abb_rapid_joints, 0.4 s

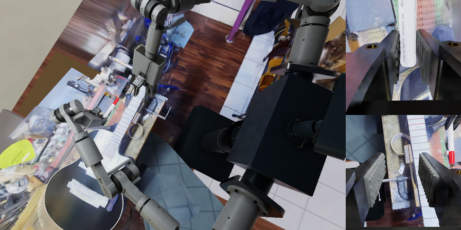R joints -18 83 60 -86 70 94 -9, 468 59 303, 6 50 -87, 99 -12 0, 34. L joints 15 90 -65 -41 -50 97 60, 641 211 96, -1 -16 -99, -99 13 -1, 15. Torso joints 206. Base. Camera 269 180 1014, 8 -15 -99, -89 -45 0
T_ROB_R: MoveAbsJ [-17.9,83.2,59.9,-86.2,69.8,94.2,-9.4], vmax, fine, tool0;
T_ROB_R: g_MoveTo 34.2;
T_ROB_L: MoveAbsJ [15.3,90.5,-65.4,-41.1,-49.8,96.8,60.3], vmax, fine, tool0;
T_ROB_L: g_MoveTo 14.6;
Set_torso [206.0];
Set_base [0.0,0.0,0.0];

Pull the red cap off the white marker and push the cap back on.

T_ROB_R: g_MoveTo 35.9;
T_ROB_L: MoveAbsJ [16.5,91.5,-64.9,-38.7,-49.2,93.7,61.8], vmax, fine, tool0;
T_ROB_L: g_MoveTo 0.0;
